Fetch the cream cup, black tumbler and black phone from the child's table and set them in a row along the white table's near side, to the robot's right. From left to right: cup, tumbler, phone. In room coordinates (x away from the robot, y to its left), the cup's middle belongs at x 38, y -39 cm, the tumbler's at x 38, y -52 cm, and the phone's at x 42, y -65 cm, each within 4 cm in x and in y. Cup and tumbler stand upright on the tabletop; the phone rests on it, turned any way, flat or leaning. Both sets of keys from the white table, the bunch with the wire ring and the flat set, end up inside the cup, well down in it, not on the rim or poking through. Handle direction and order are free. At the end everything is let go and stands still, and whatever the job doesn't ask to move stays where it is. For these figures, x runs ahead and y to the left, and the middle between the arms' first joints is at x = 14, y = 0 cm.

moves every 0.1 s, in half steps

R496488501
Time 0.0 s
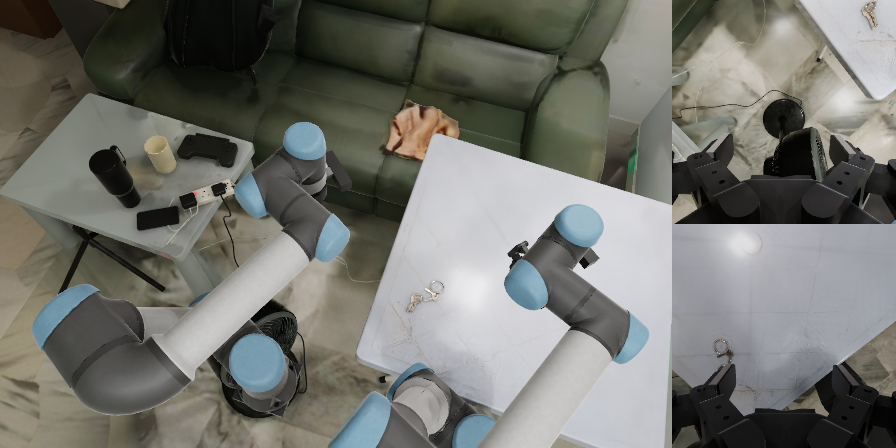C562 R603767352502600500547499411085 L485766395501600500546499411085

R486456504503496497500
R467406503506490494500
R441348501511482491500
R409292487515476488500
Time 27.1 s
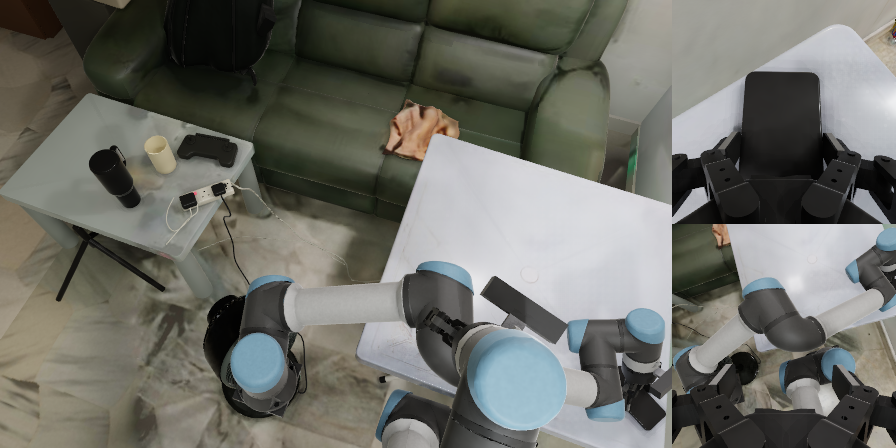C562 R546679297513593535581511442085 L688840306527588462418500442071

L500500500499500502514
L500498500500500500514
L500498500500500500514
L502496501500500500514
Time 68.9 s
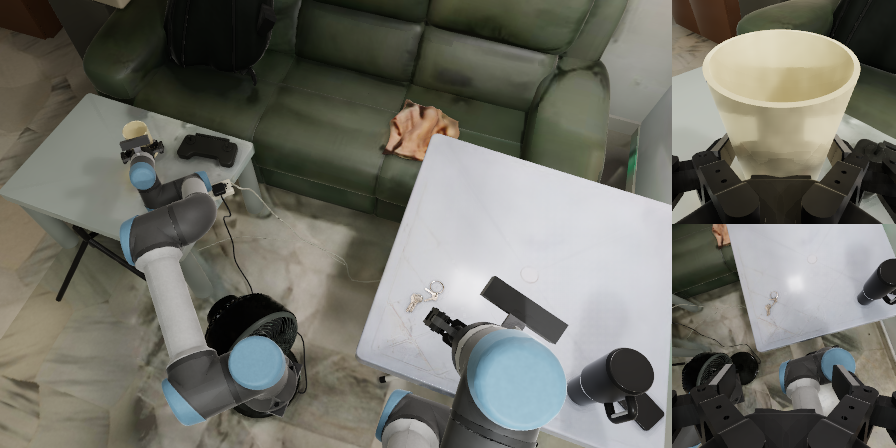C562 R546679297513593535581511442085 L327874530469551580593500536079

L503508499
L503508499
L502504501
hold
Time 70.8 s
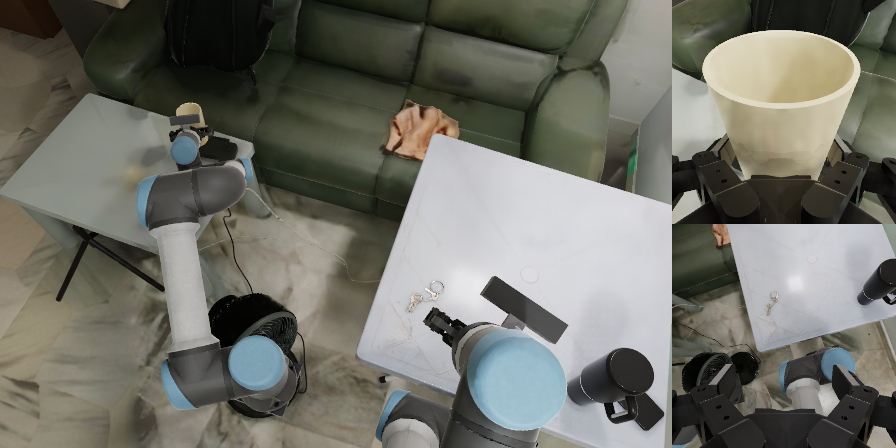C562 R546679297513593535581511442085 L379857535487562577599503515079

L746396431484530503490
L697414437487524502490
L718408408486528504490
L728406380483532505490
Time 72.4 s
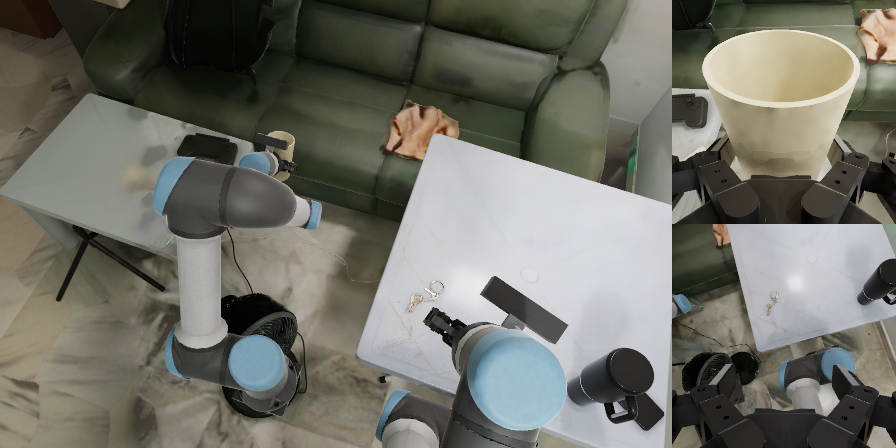C562 R546679297513593535581511442085 L455830481511578562596508473079

L510488478
L504490489
L502492494
L499492496
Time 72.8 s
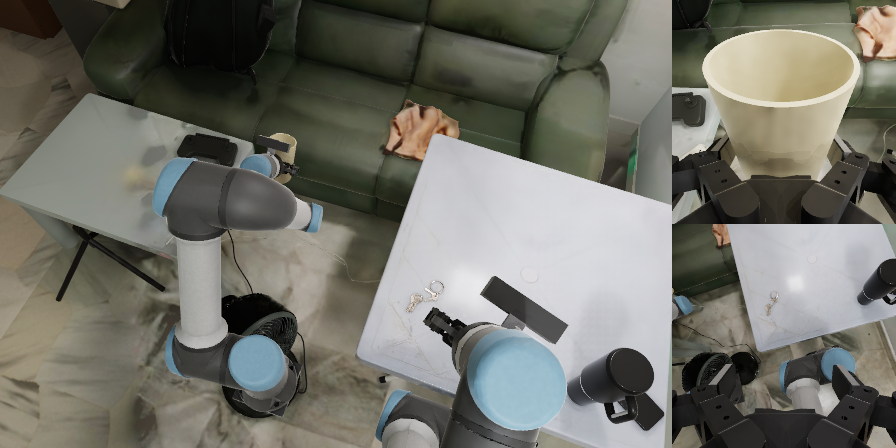C562 R546679297513593535581511442085 L456830479511578561596508472079

L499492497
L499494497
L500496500
hold
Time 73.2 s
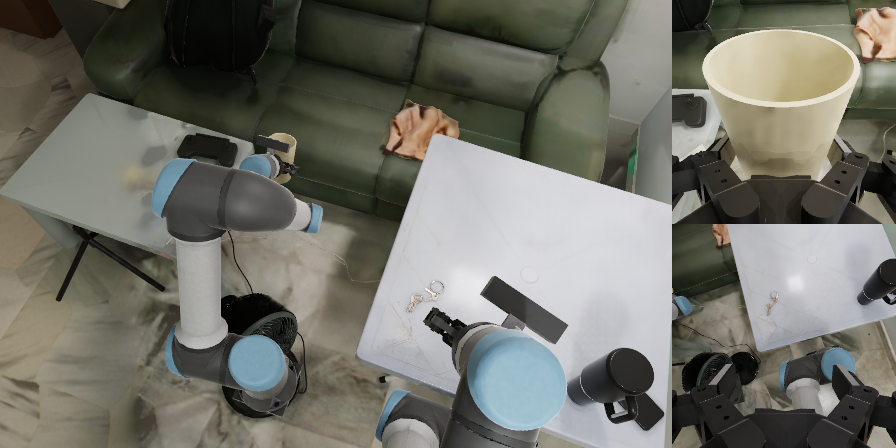C562 R546679297513593535581511442085 L456829479511578562596508472079

hold
L511500498498502499490
L540496488495510502490
L586490471490520505490
L640484445482534511490
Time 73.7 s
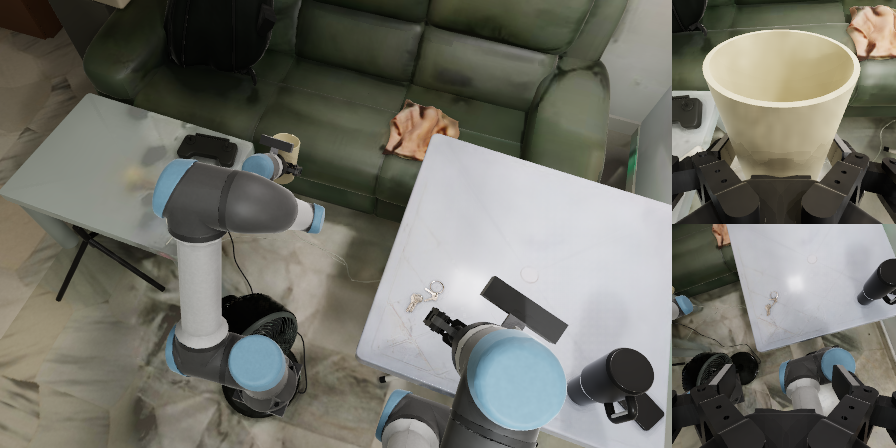C562 R546679297513593535581511442085 L461828478513579560595509468079

L691478414476548515490
L730474374470562519490
L688478392475552517490
L700476358474560521490
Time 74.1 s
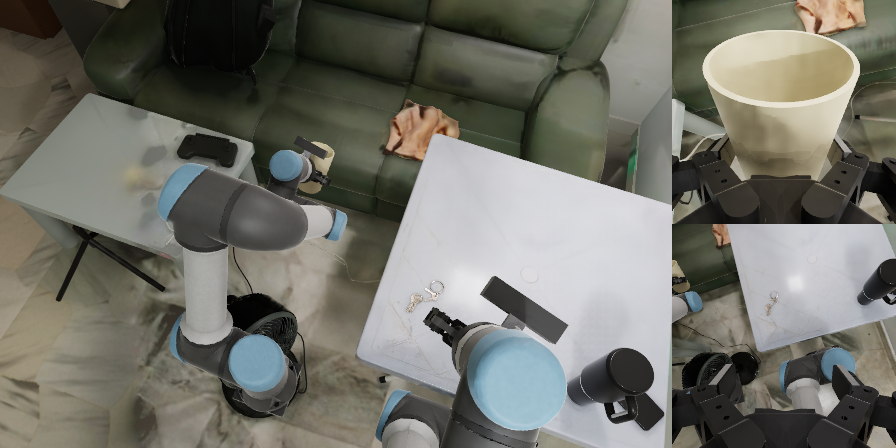C562 R546679297513593535581511442085 L485825466519586548585510448079

L706474322472568524490
L663480349478556522490
L669476311474566525490
L662474277472574531490
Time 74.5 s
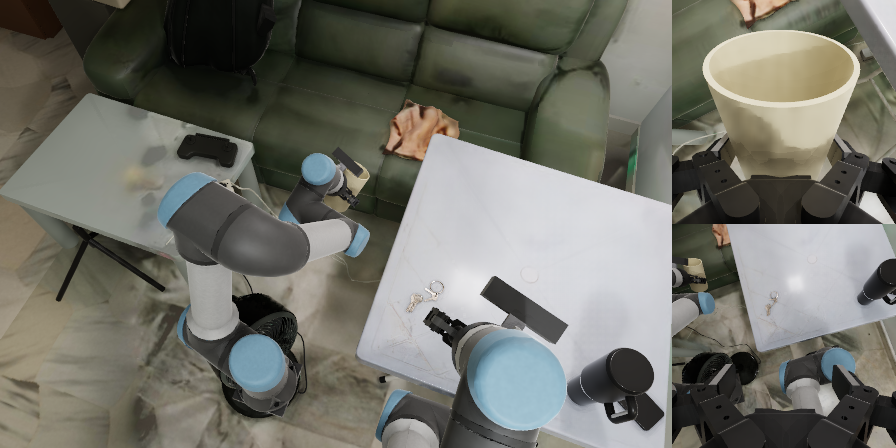C562 R546679297513593535581511442085 L507822447522592534567511427079

L624480314478562526490
L617478280477570530490
L597478258476576534490
L568484305480562527490
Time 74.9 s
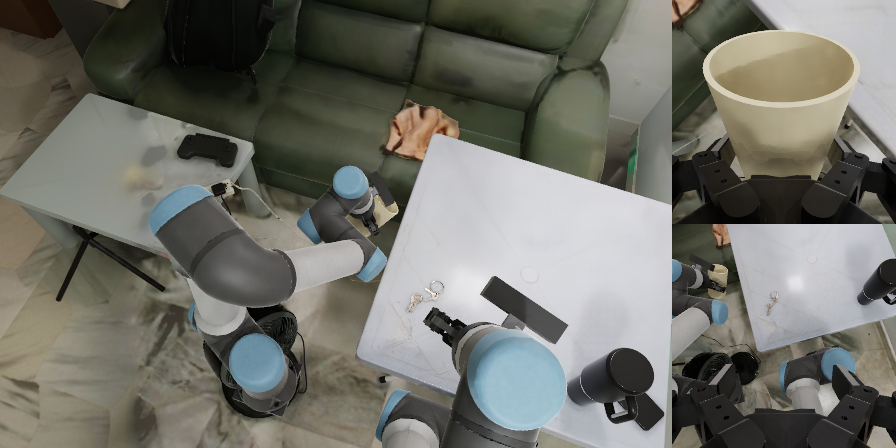C562 R546679297513593535581511442085 L522819421518597519542510410079

L551482287481568531490
L529482282482570534490
L510482275483574536490
L493484282483574536490
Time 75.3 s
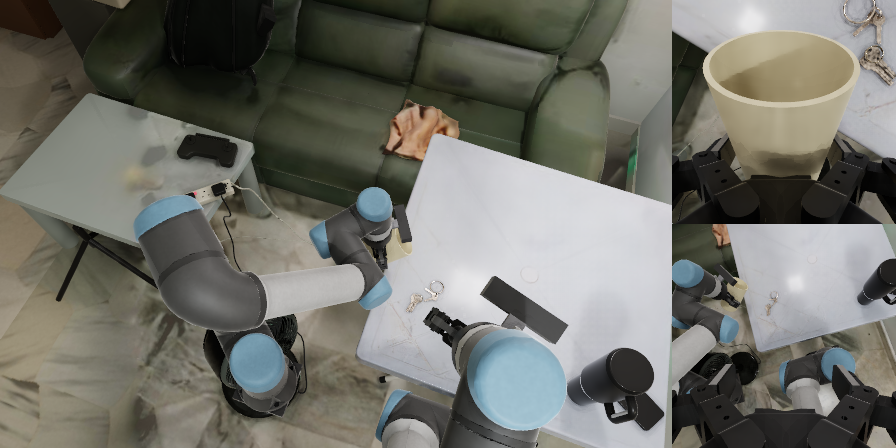C562 R546679297513593535581511442085 L528816395508599507513506401079

L478486308486568533490
L472490344490556528490
L473492389493542521490
L478496429495526515490
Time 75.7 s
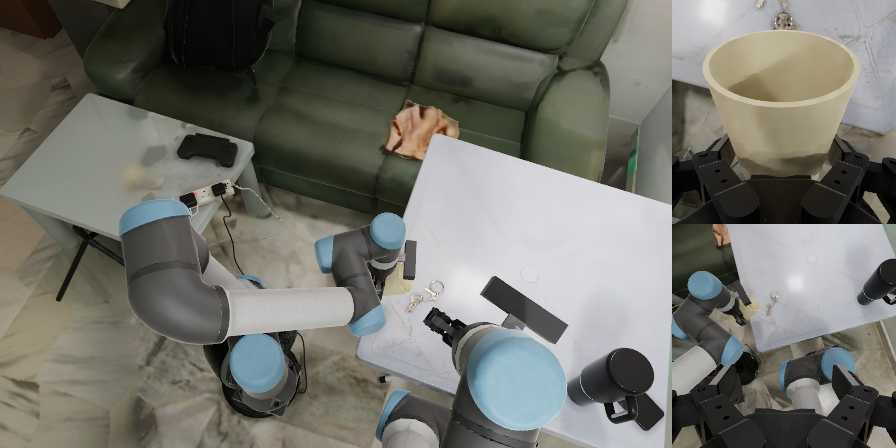C562 R546679297513593535581511442085 L525814375498600502488502401079

L487500459497516509490
L490500480498508506490
L495502490
L496502494
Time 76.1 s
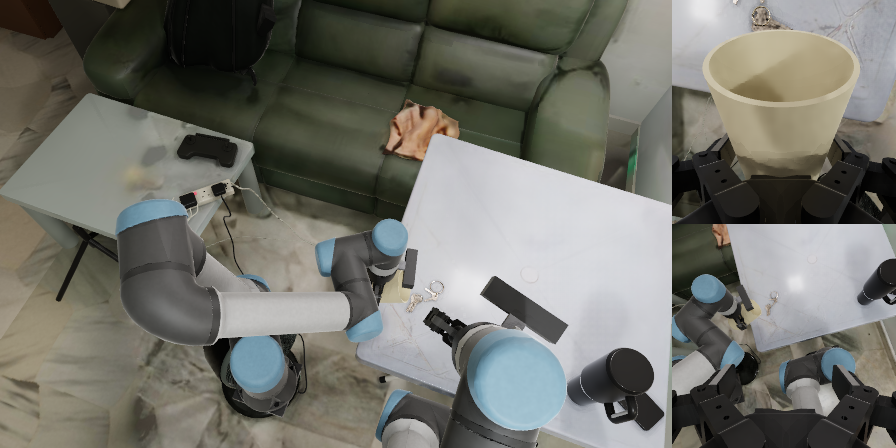C562 R546679297513593535581511442085 L524814371495600501483500401079

L497502497
hold
hold
hold
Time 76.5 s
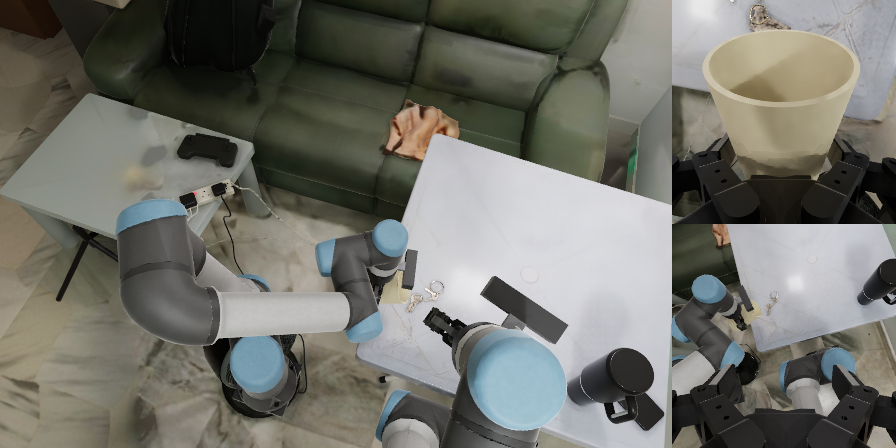C562 R546679297513593535581511442085 L524814371495600501483500402079

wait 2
R501502504
R502506513496496499500
R505510527494490500500
R511516542490484499500
R518522557486478497500
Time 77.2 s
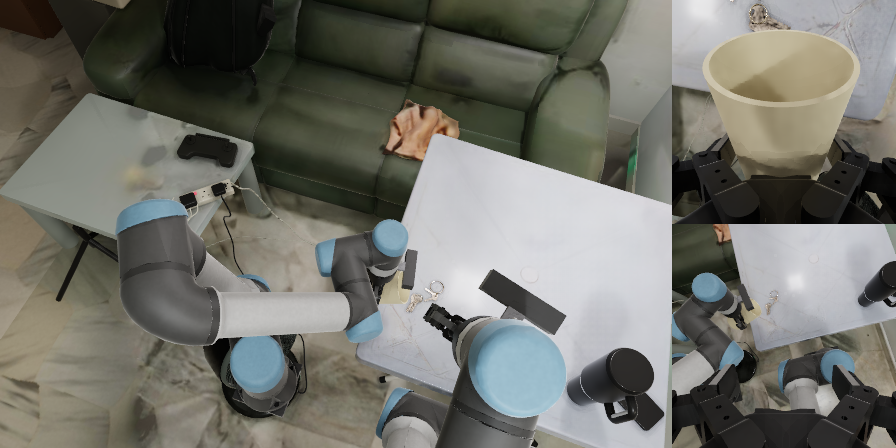C562 R546680300512593534583509444085 L524814371495600501483500402079

R526528572484474497500
R535532582484470499500
R545536590484468499500
R553538592485466499500
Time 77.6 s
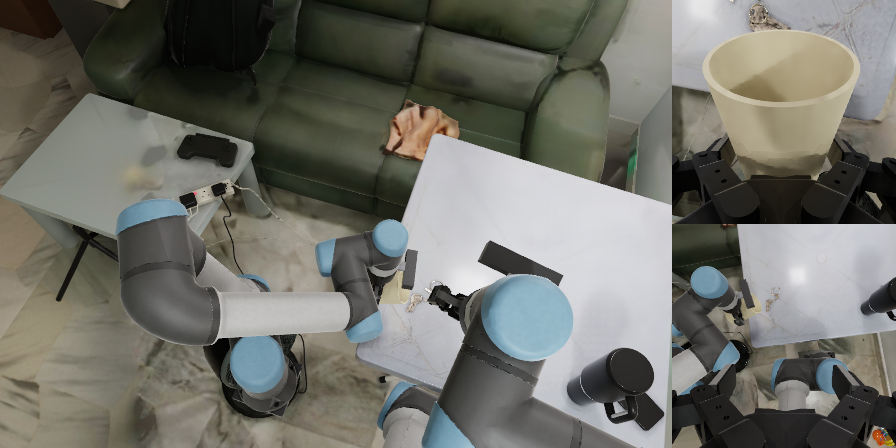C562 R550683309510595529589505454085 L524814371495600501483500402079

R560538591487464502500
R564538584489466502500
R565536575492468504500
R562532564494472504500
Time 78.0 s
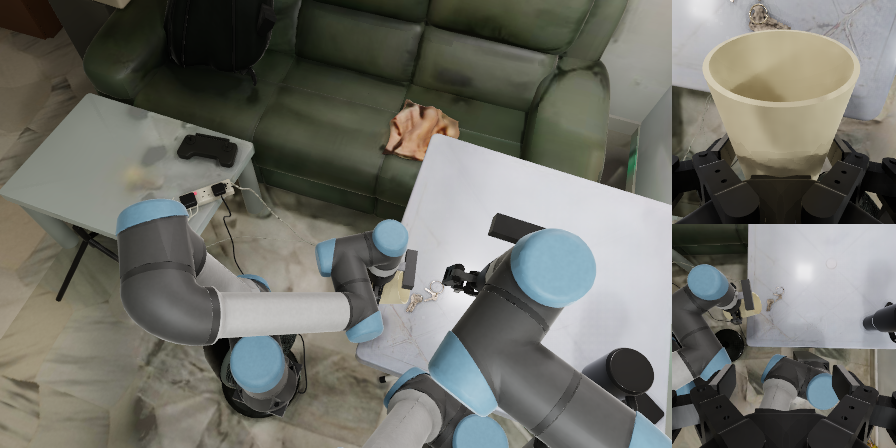C562 R557688319506597525594503467085 L524814371495600501483500402079

R554526551497476503500
R543520536497482503500
R529514525497488501500
R518508515499494502500
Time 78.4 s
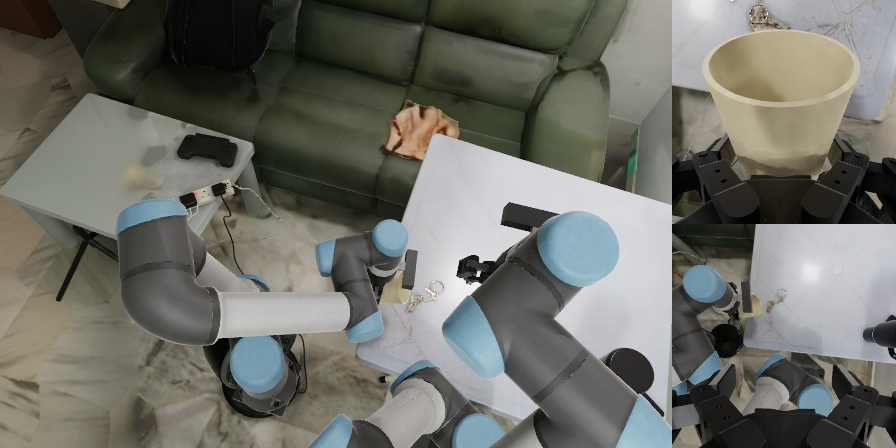C562 R562690324503597524597503475085 L524814371495600501483500402079

R510506508
R506504506
R503502503
hold
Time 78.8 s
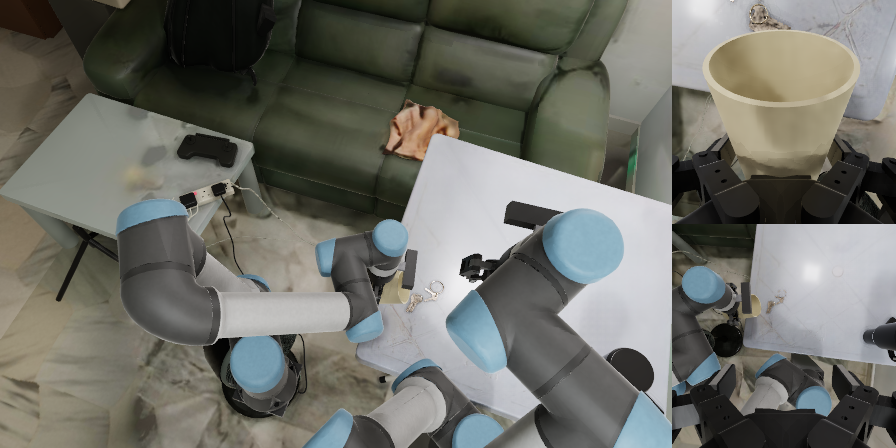C562 R563691324502597524597504476085 L524814371495600501483500402079

hold
hold
R503502503499498502500
R511508512497494501500
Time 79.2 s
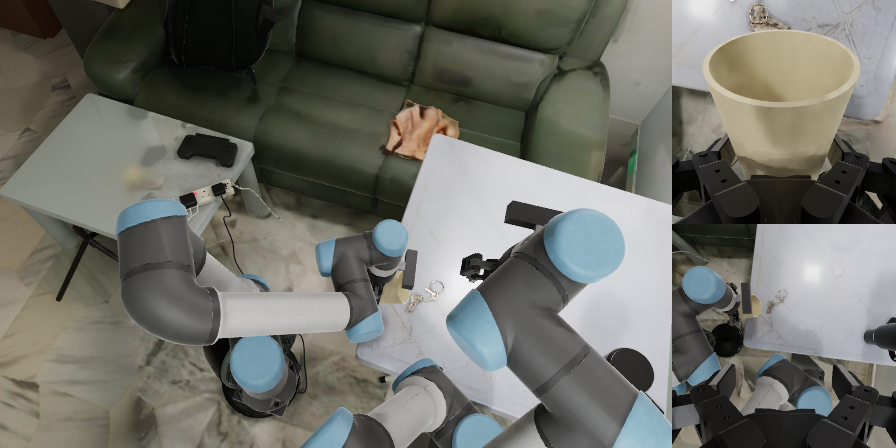C562 R563691325502597524597504476085 L524814371495600501483500402079

R524516528497486503500
R541528548497476503500
R557542568496466505500
R571558588495454507500
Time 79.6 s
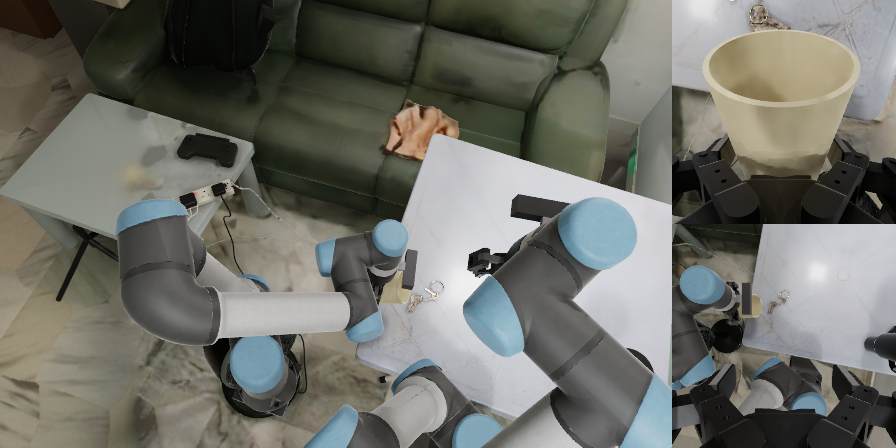C562 R568694329498597523599505484085 L524814371495600501483500402079

R582576607495444509500
R589596622496436511500
R593616634497428514500
R592640644499422516500
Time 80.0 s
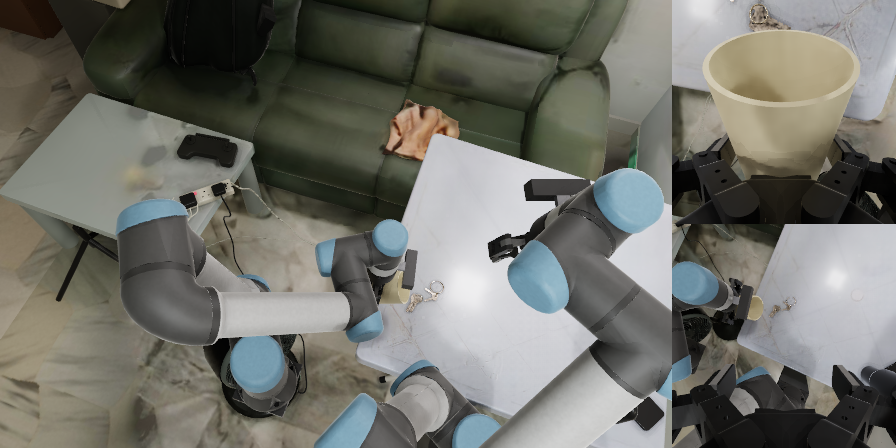C562 R578704343488597519599510510085 L524814371495600501483500402079

R586662648500416517500
R577686650504412520500
R566706646505408521500
R545664609505430517500
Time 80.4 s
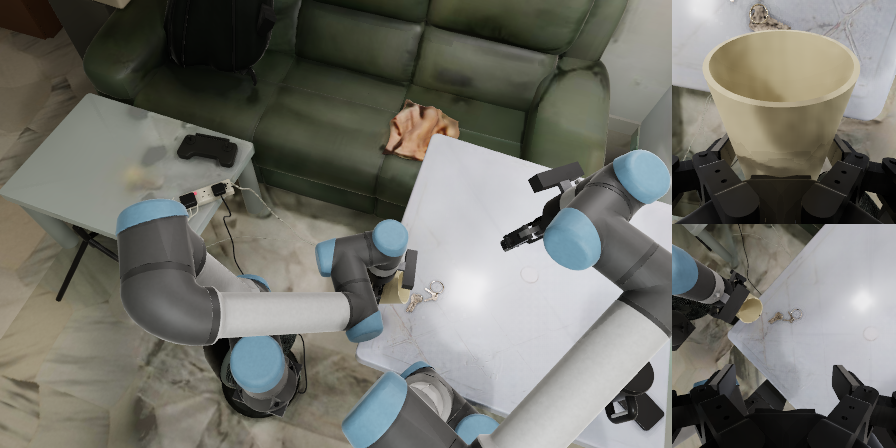C562 R588725361475596513588517544085 L524814371495600501483500402079

R532678602508428520500
R520694596510426520500
R507720596514418526500
R494744591517412529500
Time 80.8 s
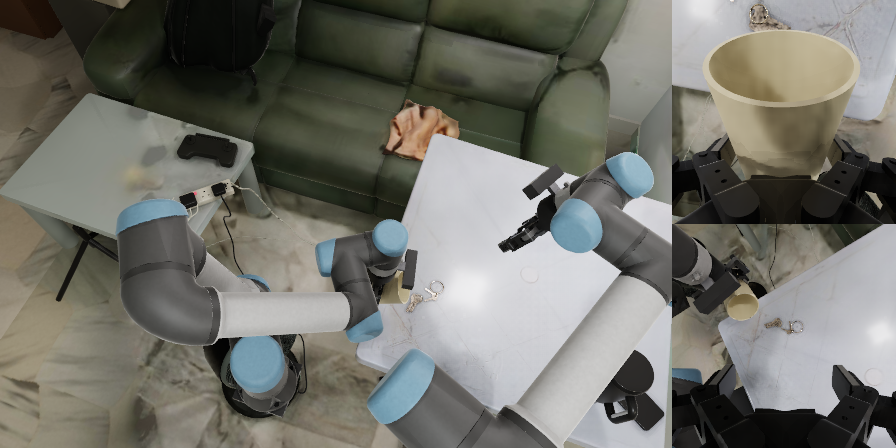C562 R592748373463593507569522569085 L524814371495600501483500402079

R490692566514432522500
R475700555517432525500
R462704542519432526500
R449720531522428529500
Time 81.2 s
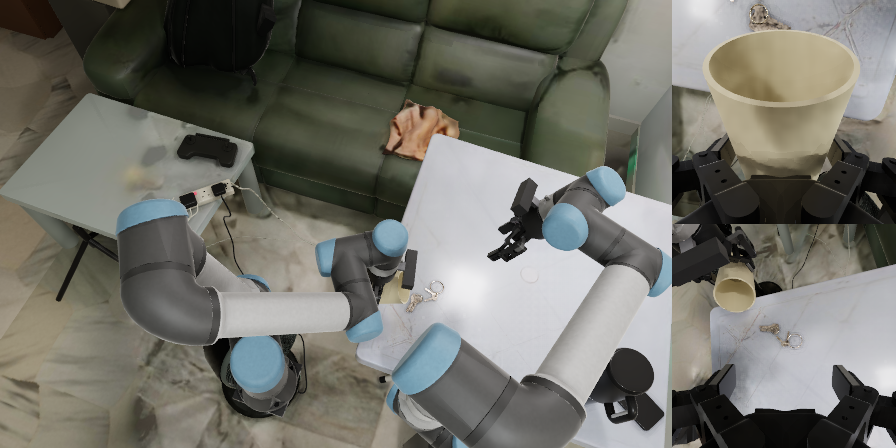C562 R590773381452588501543523588085 L524814371495600501483500402079

R436730520523426531500
R424728505525428532500
R416716492527432533500
R412700480527438533500
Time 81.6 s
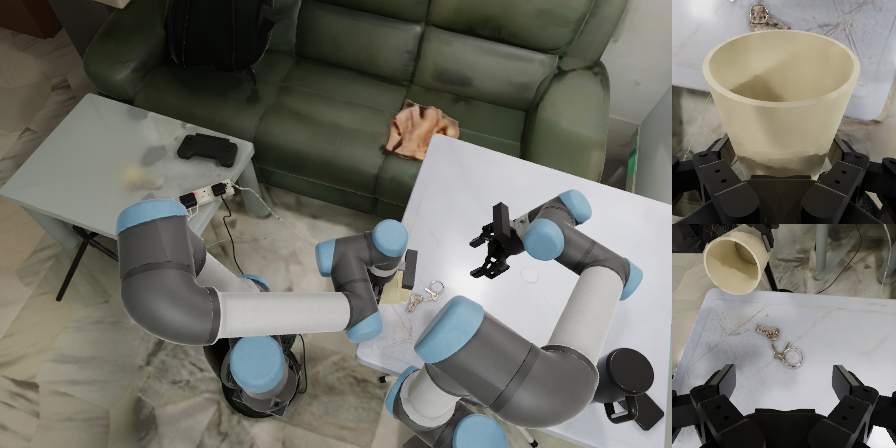C562 R582800382442581493512517598085 L524814371495600501483500402079

R411678471526444530500
R414656466524450528500
R421634464521456524500
R431610466518464521500
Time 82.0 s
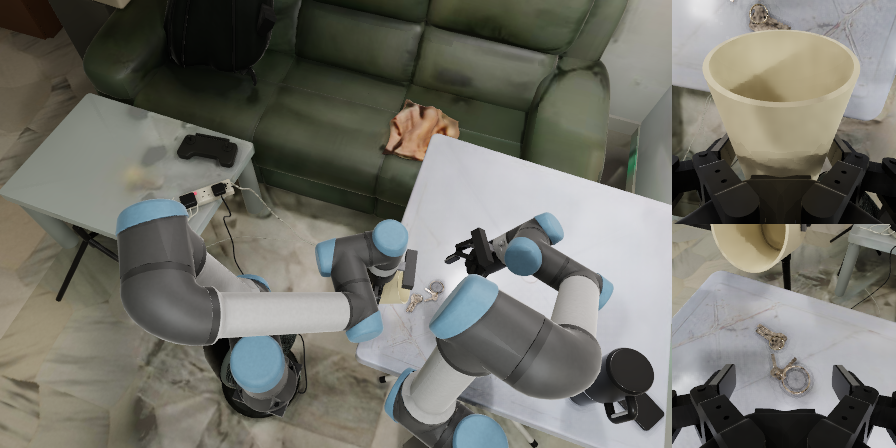C562 R572820379434574488489506599085 L524814371495600501483500402079

R443586470513470517500
R457560477511480512500
R472538484506486508500
R482522490503492503500
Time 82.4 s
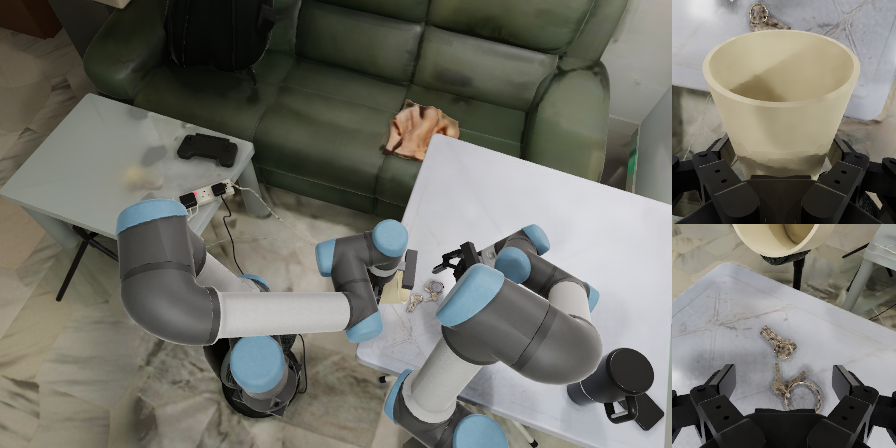C562 R567828375431571485479501598085 L524814371495600501483500402079

R489512494
R492506497
R496504499
R496504501
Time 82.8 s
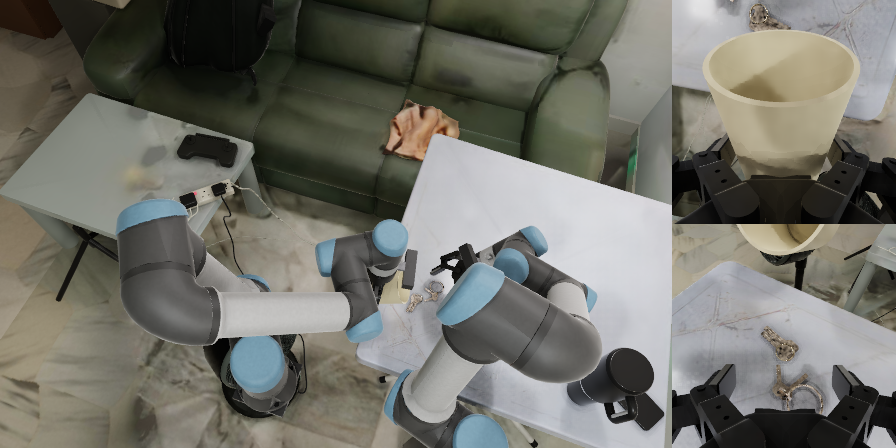C562 R566829375431571485478500598085 L524814371495600501483500402079

R498502499
hold
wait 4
R479518499
R437548491
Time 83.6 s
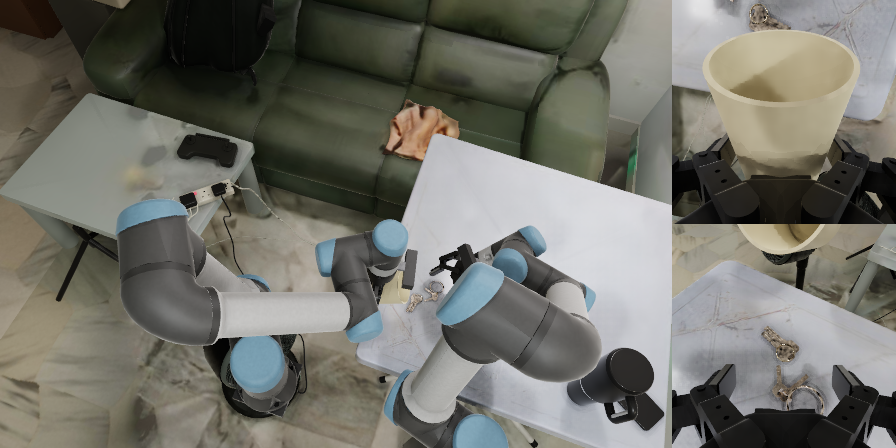C562 R565830375431571484478500597085 L524814371495600501483500402079

R418562486
R426554487
R446538490
R468522493
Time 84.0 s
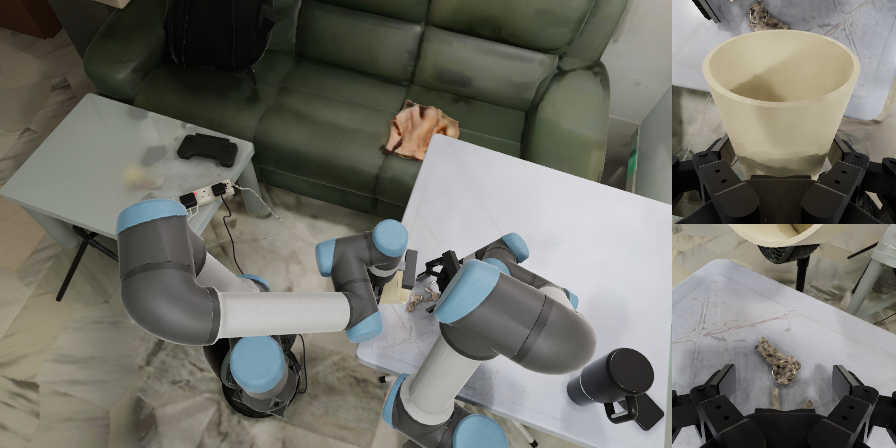C562 R557836373432571484478500597085 L524814371495600501483500402079

R484510497
R494504498
hold
R504496501
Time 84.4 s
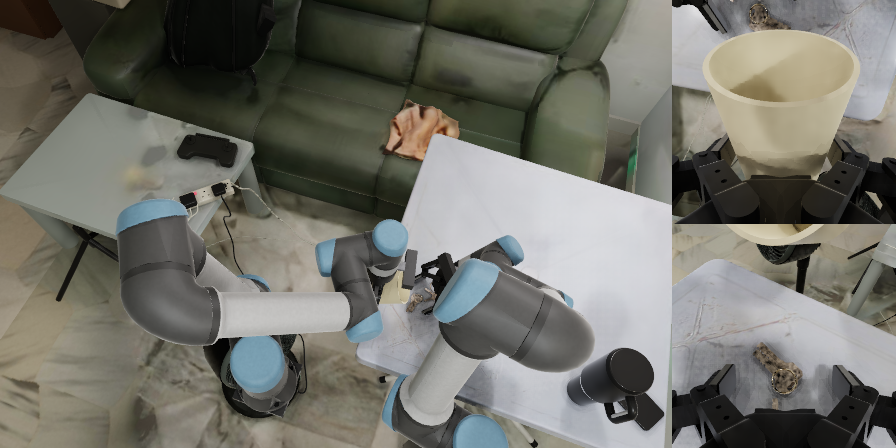C562 R555838373431571484478500598085 L524814371495600501483500402079

R506496502
R506496502
R508496503
R507496505
R505498504
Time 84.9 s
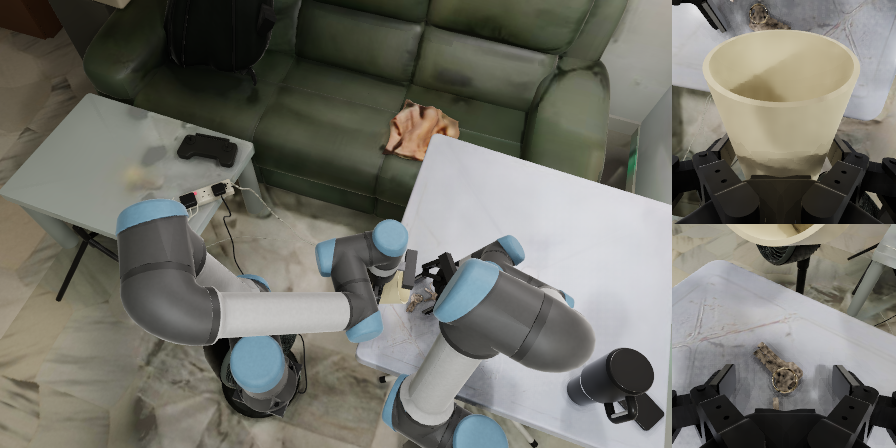C562 R555837373431571484478500598085 L524814371495600501483500402079

R503498503
hold
hold
hold
hold
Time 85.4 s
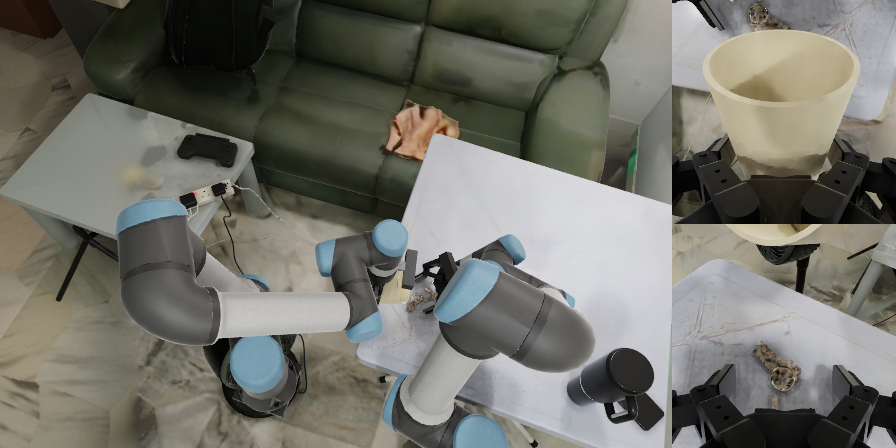C562 R556837373431571484478500598085 L524814371495600501483500402079

R498500499500500500460
R498500499500500500460
R499500497500500500460
hold
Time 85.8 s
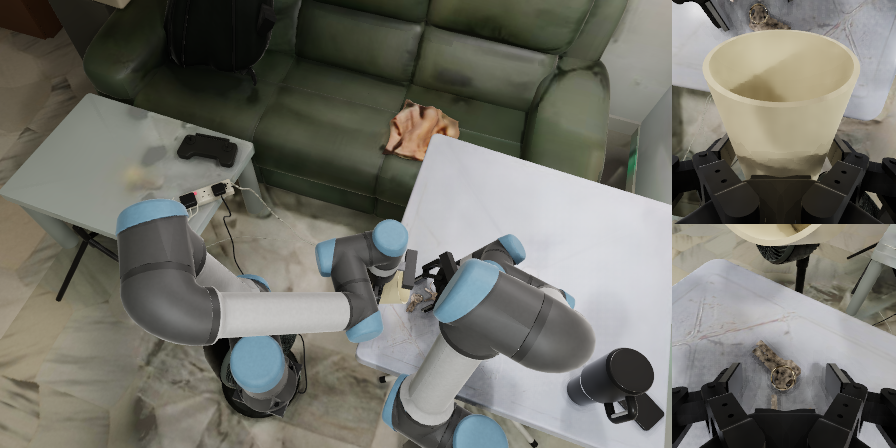C562 R556837373431571484478500598066 L524814371495600501483500402079

R499500497499500502460
R499500497499500502460
R499500497499500502464
R500500500500500500465
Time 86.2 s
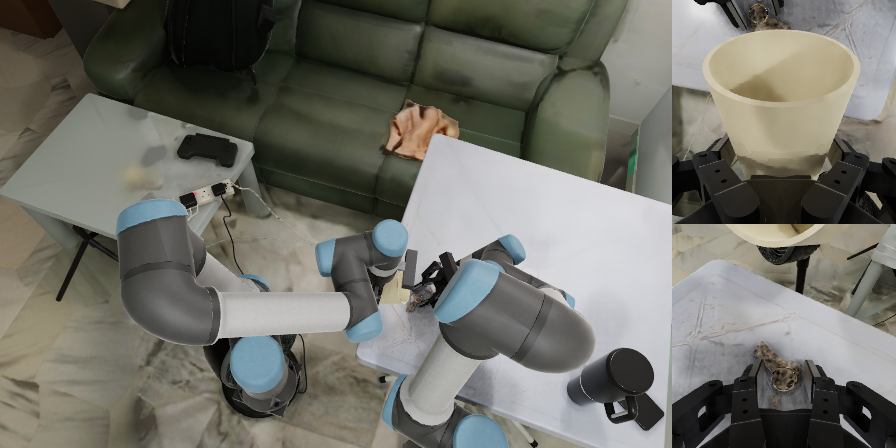C562 R555837373431571484478500597030 L524814371495600501483500402079

R500502500500500500473
R500502500500500500486
R500500500500500500488
R500500500500500500488
R500500500500500500488
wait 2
R500488500
R500476500
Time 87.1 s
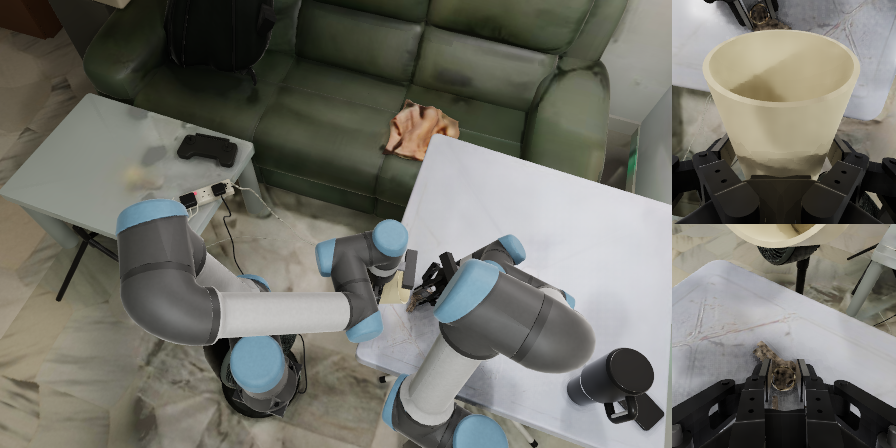C562 R555837373431571484478500598022 L524814371495600501483500402079

R500466500
R501456503
R501452503
R501450503
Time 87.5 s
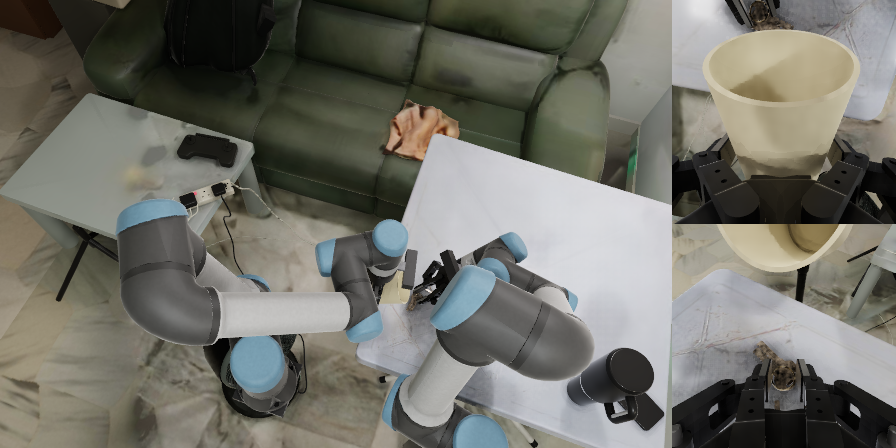C562 R555833373431570484478501597022 L524814371495600501483500402079

R501460503
R503472503
R502482505
R502488505
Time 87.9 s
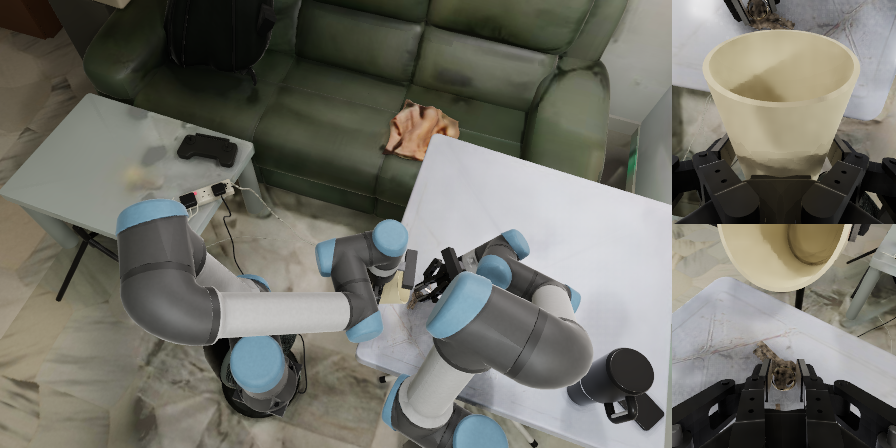C562 R555829372431570484478501598022 L524814371495600501483500402079

R502492505
R502494505
R503496503
R501496503
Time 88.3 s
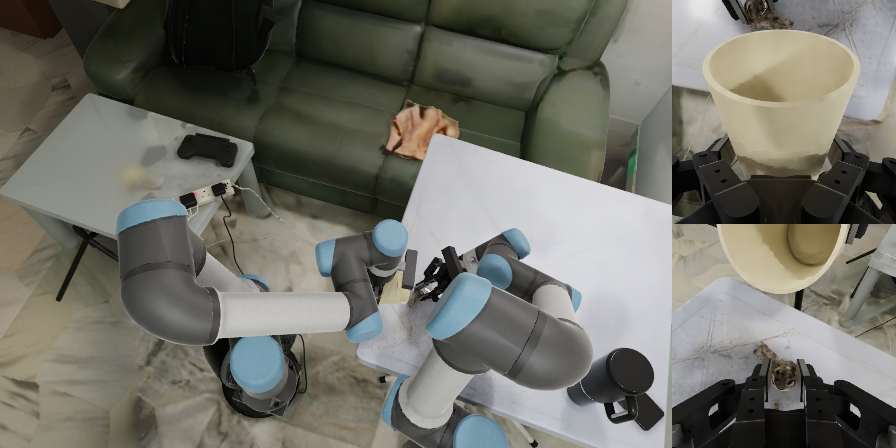C562 R555829373431571484478500598022 L524814371495600501483500402079

hold
hold
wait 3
R506490496
R520458486
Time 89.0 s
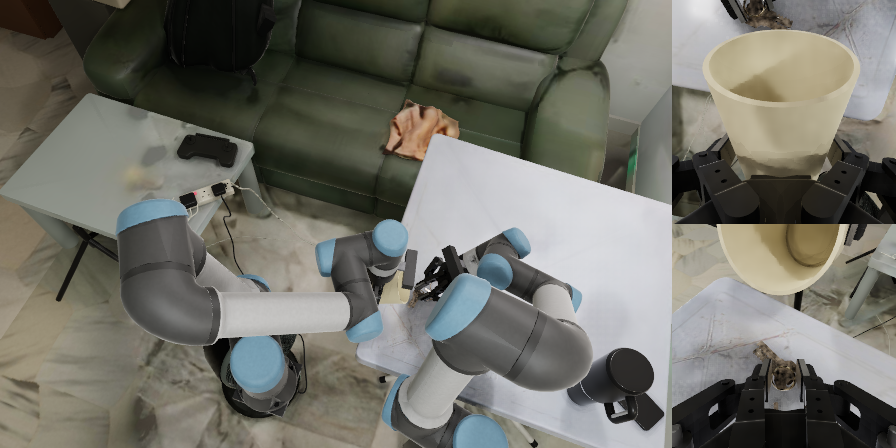C562 R556828373431571484478500598022 L524814371495600501483500402079

R535416472500502500490
R547380455
R549364445499504502490
R542380447
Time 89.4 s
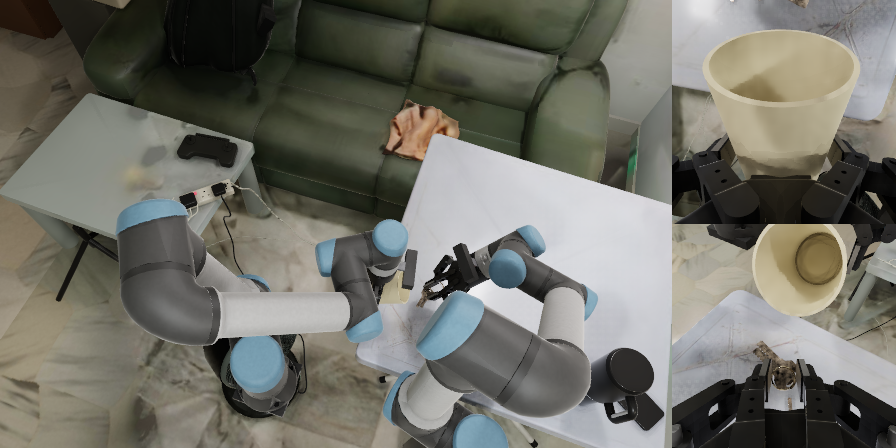C562 R560816369431571485479500598022 L524814371495600501483500402079

R527414459
R516448474
R509472486
R505488493
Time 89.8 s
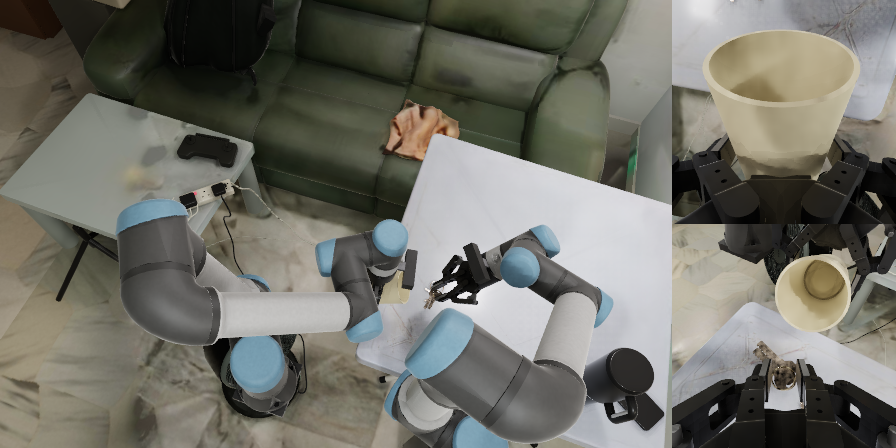C562 R563807365430570485480500598022 L524814371495600501483500402079

R503494497
hold
hold
hold
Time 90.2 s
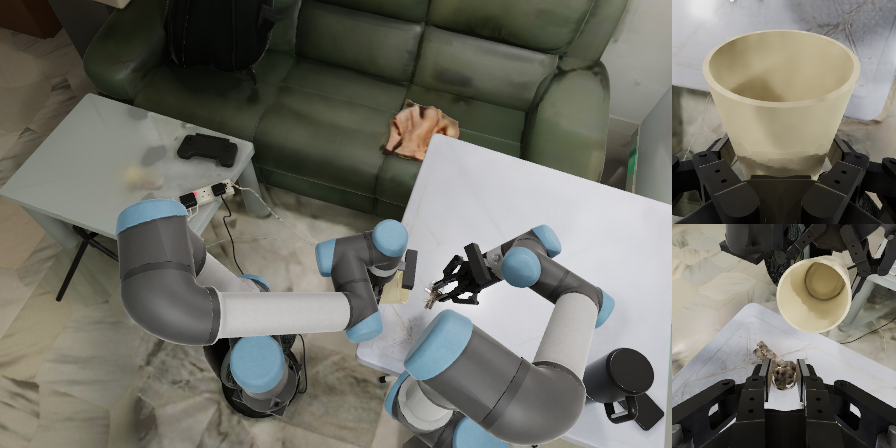C562 R563807365430570486480500598022 L524814371495600501483500402079

R497492497503508503490
R484472492506530513490
R469448491510558525490
R460432494515584535490
R459428503518594540490
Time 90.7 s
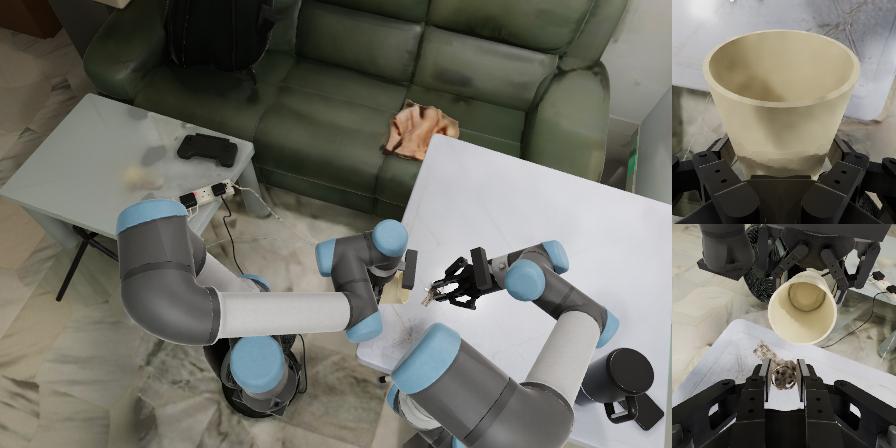C562 R561801364424564503500495600022 L524814371495600501483500402079

R468440508517584538490
R478460509512562527490
R487478508507538517490
R492490504503520510490
